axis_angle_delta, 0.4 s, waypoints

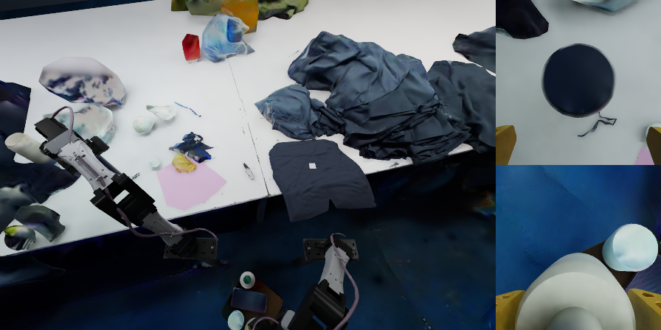R -315 15 -145, -29 49 -82, 86 51 0, 70. L 284 648 247, 34 45 -83, 79 -61 0, 90. Camera -122 35 905, 49 2 -87, 1 -100 -2

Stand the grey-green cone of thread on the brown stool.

right position: 0.6 0.1 -1.0; rotation: -0.59 -0.58 0.57 0.1; gripper: 3.0
left position: 1.1 1.8 -2.1; rotation: 0.36 -0.56 -0.74 0.4; gripper: 9.1
